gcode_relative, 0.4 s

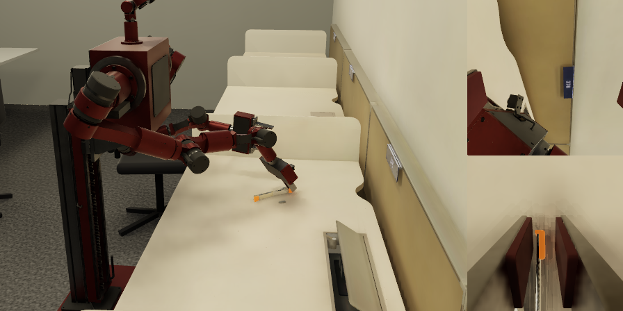R 537 197 26, 48 31 -82, 54 -84 0, 15. L 442 301 185, 96 -26 -10, 7 -12 99, 92. Camera 516 -1778 871, -10 93 -34, 99 10 0

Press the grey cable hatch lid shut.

T1 G91 G1 X11.4 Y-18.2 Z36.6 A0.1 B-0.7 C-8.3 S13.2
T2 G91 G1 X0.0 Y0.0 Z0.0 A0.0 B0.0 C0.0 S92.0
